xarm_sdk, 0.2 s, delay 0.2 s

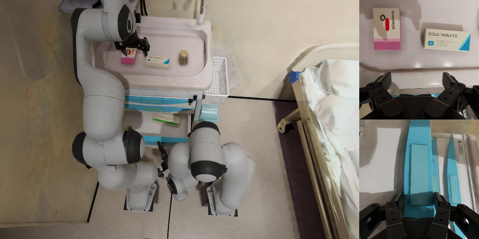R 216 150 169, 88 47 9, -10 -1 99, 50. L 494 257 613, 16 -5 -99, -3 -100 5, 85. Camera -174 28 1250, 47 1 -88, 6 -100 2
right.set_servo_cartesian([216.1, 150.3, 169.0, 84.6, 2.2, 118.3])
right.set_gripper_position(495)
left.set_servo_cartesian([493.5, 256.5, 612.6, 177.4, -9.0, -1.2])
left.set_gripper_position(849)

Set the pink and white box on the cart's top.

right.set_servo_cartesian([292.0, 153.4, 168.2, 85.2, 2.6, 119.9])
right.set_gripper_position(87)
left.set_servo_cartesian([436.6, 200.6, 628.3, 179.7, -23.6, 0.4])
left.set_gripper_position(850)
